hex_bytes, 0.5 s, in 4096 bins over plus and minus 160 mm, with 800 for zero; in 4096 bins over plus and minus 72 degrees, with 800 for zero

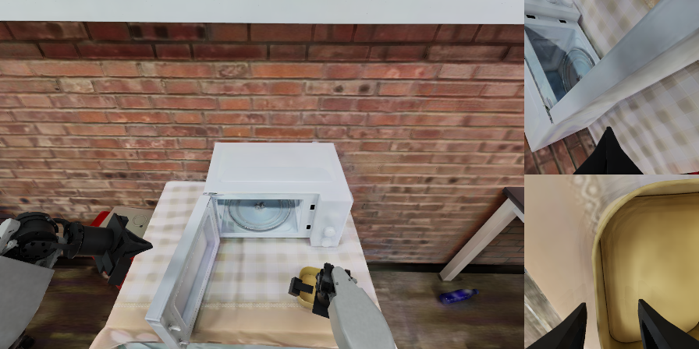R 181 793 304, 4 99 11, 30 -11 95, 41. L -266 526 336, 60 71 37, -50 69 -52, 0. Base. Camera 830, 0 67 74, 100 0 0

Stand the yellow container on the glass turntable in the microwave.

7EF7DA85380D7FB8019B5800800800800800800FFF800800800
